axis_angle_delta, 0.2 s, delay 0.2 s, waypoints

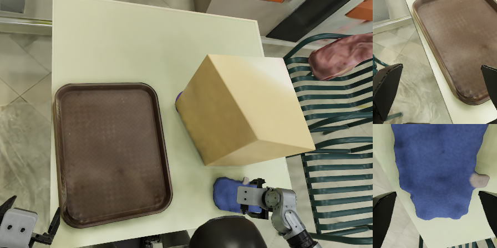R 146 -308 73, 6 -7 -100, 98 -20 7, 82. L 154 286 196, 76 -27 -58, -33 -94 1, 82. Camera 136 212 870, 28 -36 -89, -6 -93 35

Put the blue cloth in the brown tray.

right position: -0.4 -0.5 -0.5; rotation: -0.54 0.44 0.72 3.7
